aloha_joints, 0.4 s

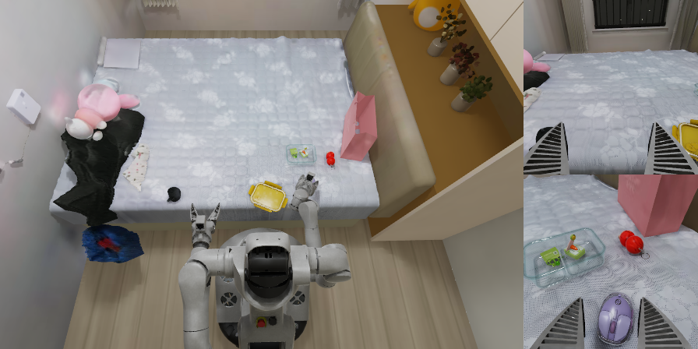R joints -59 -3 -6 -122 42 -53 -62, 541 -278 83, 65 -34 -68, -46 -89 0, 78. L joints 129 -4 -9 -163 -4 17 -5, 328 282 235, 92 5 -40, 3 -100 -4, 119. Camera -153 39 1501, 46 -2 -89, -2 -100 2
[2.243, -0.063, -0.165, -2.838, -0.071, 0.302, -0.081, 0.99, -1.024, -0.048, -0.108, -2.136, 0.734, -0.926, -1.078, 0.65]

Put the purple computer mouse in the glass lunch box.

[2.243, -0.063, -0.165, -2.838, -0.071, 0.302, -0.081, 0.99, -1.056, 0.059, -0.104, -2.146, 0.595, -0.922, -1.040, 0.66]
